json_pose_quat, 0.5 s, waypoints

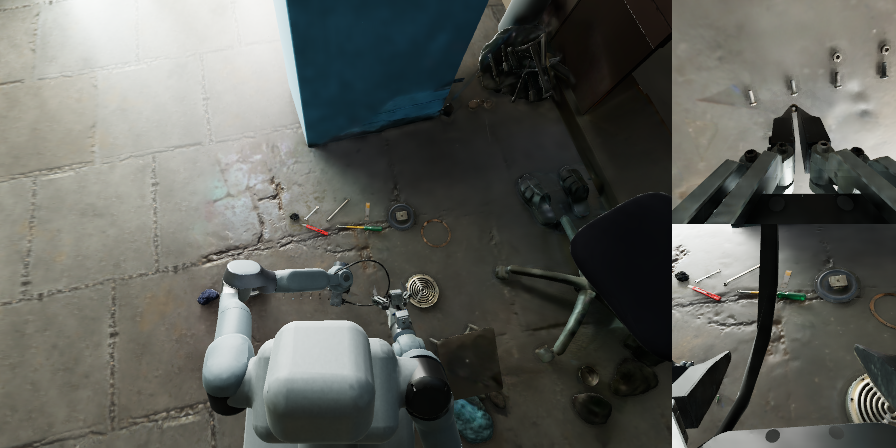R 296 -216 228, 80 11 -59, 14 -99 2, 101. L 300 -30 31, 1 0 -100, 17 99 0, 6. Camera 77 -24 1554, 33 0 -94, 0 -100 0
{"right": {"position": [0.296, -0.216, 0.228], "rotation": [0.024, -0.888, -0.069, -0.454], "gripper": 0.101}, "left": {"position": [0.300, -0.030, 0.031], "rotation": [0.005, 0.085, 0.996, 0.002], "gripper": 0.006}}

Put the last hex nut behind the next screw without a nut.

{"left": {"position": [0.270, -0.028, 0.023], "rotation": [0.004, 0.087, 0.996, 0.000], "gripper": 0.002}}
